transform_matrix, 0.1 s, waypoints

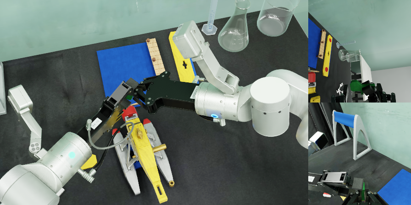R 495 10 227, 55 78 -30, 79 -60 -12, 6. L 487 24 219, 67 -73 -15, -4 -24 97, 61. Camera 98 64 821, 51 -12 -85, -23 -97 0
right matrix: 0.277 0.790 0.547 0.495 0.171 -0.601 0.781 0.010 0.945 -0.123 -0.302 0.227; gripper: 0.006
left matrix: 0.744 -0.035 0.667 0.487 0.642 -0.237 -0.729 0.024 0.184 0.971 -0.154 0.219; gripper: 0.061

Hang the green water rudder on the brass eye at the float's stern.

right matrix: 0.276 0.797 0.538 0.495 0.176 -0.592 0.786 0.011 0.945 -0.122 -0.304 0.227; gripper: 0.000
left matrix: 0.745 -0.034 0.667 0.475 0.642 -0.236 -0.729 0.038 0.182 0.971 -0.154 0.222; gripper: 0.063
